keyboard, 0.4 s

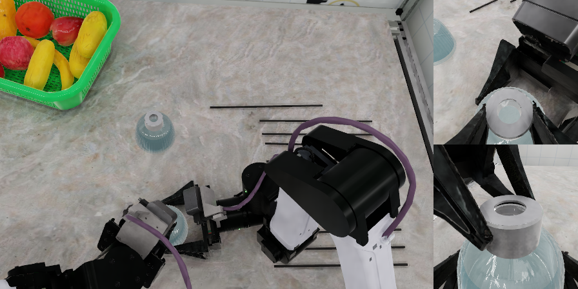R -27 681 181, -97 15 -17, -18 1 98, 79. L -34 636 173, 50 51 70, 81 2 -59, 33. Camera 708, 8 89 45, 100 -9 0

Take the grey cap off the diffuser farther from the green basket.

R> r1 s1 x41 L> d1 r1 q8 x33
